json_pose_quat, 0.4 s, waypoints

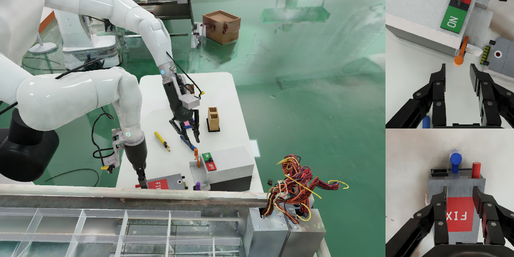R 398 -161 67, 1 4 -100, -29 96 3, 34. L 569 -27 162, 35 -45 -82, -79 -61 0, 32. Camera 623 -801 876, -5 77 -64, 100 6 -1
{"right": {"position": [0.398, -0.161, 0.067], "rotation": [0.008, -0.148, 0.989, 0.019], "gripper": 0.034}, "left": {"position": [0.569, -0.027, 0.162], "rotation": [0.131, 0.857, -0.420, 0.270], "gripper": 0.032}}

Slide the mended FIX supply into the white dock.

{"right": {"position": [0.378, -0.170, 0.062], "rotation": [0.007, -0.151, 0.988, 0.015], "gripper": 0.032}, "left": {"position": [0.568, -0.027, 0.162]}}
